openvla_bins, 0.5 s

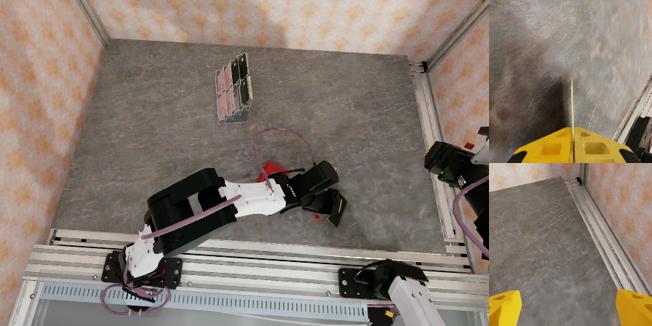R 430 -15 550, 30 -48 82, 93 35 -13, 66. L 249 117 753, 75 28 61, 62 4 -78, 0. Camera 780, 1 -37 -93

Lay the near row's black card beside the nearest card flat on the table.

128 128 128 128 128 128 182 129 127 128 128 128 127 42
